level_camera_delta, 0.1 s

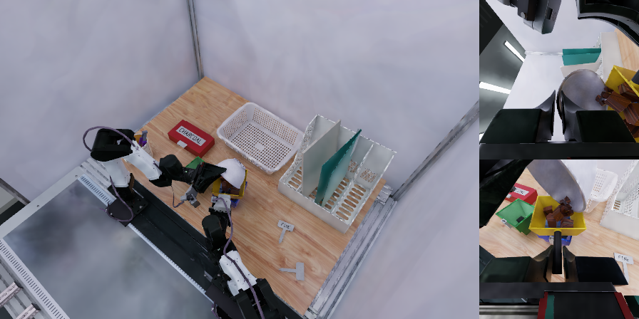R -58 1104 513, 15 23 96, 99 -1 -15, 17. L -64 985 591, 92 -23 -32, 24 97 1, 7. Camera 1235, 0 84 55, 100 0 0

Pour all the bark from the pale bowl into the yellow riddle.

R500500500500500500483 L497494502501498497493
